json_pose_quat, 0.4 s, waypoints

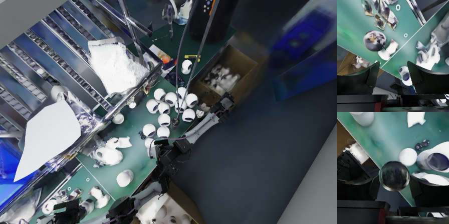R 142 223 217, 46 52 -72, 75 -66 1, 82. L 285 718 303, 36 18 -91, 67 -73 12, 86. Camera 133 155 1114, 15 -18 -97, -77 -64 0
{"right": {"position": [0.142, 0.223, 0.217], "rotation": [0.152, -0.844, -0.384, -0.343], "gripper": 0.082}, "left": {"position": [0.285, 0.718, 0.303], "rotation": [0.018, -0.908, -0.364, -0.207], "gripper": 0.086}}

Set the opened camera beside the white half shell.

{"right": {"position": [0.142, 0.223, 0.222], "gripper": 0.087}, "left": {"position": [0.283, 0.710, 0.305], "rotation": [0.022, -0.911, -0.355, -0.211], "gripper": 0.087}}
